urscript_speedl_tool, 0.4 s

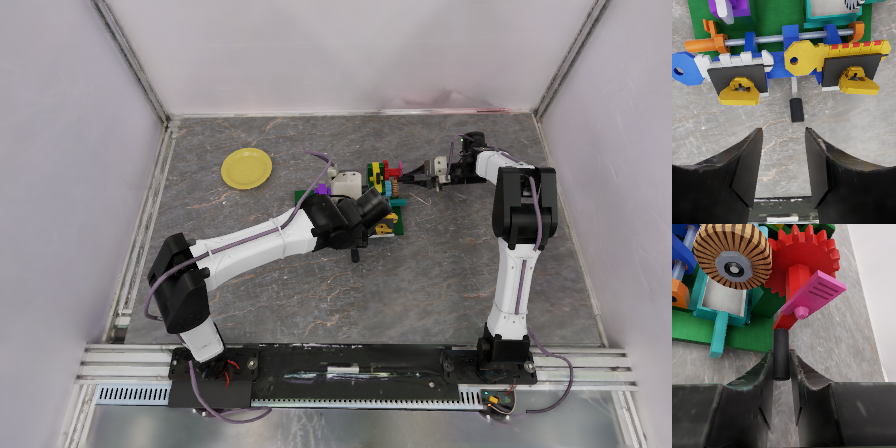R 162 901 628, -97 23 8, -4 -50 87, 16. L -5 809 414, 4 80 60, 100 -3 -4, 41. Camera 962, -3 88 48, 100 3 0

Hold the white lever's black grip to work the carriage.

speedl(in_tool([0.000, 0.000, 0.000, 0.00, 0.00, 0.00]), a=5) # right
rq_move(255) # right
speedl(in_tool([-0.080, 0.033, 0.042, 0.01, 0.13, 0.01]), a=5) # left
rq_move(132) # left
